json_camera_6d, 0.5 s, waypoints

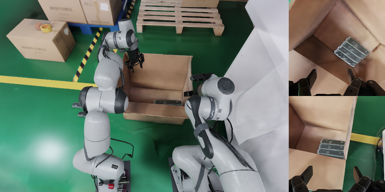R 299 -10 934, -4 8 100, 100 -7 4, 88. L -51 -196 1127, 19 69 70, 81 -51 29, 70. Camera 1354, -2 -56 -83
{"right": {"position": [0.299, -0.010, 0.934], "rotation": [-0.076, -0.994, 0.077, 0.996, -0.073, 0.042], "gripper": 0.088}, "left": {"position": [-0.051, -0.196, 1.127], "rotation": [-0.553, -0.513, 0.656, 0.812, -0.509, 0.287], "gripper": 0.070}}

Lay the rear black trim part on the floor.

{"right": {"position": [0.299, -0.010, 0.934], "rotation": [-0.076, -0.994, 0.077, 0.996, -0.073, 0.042], "gripper": 0.088}, "left": {"position": [0.055, -0.091, 1.276], "rotation": [-0.876, -0.164, 0.453, 0.396, -0.780, 0.484], "gripper": 0.071}}
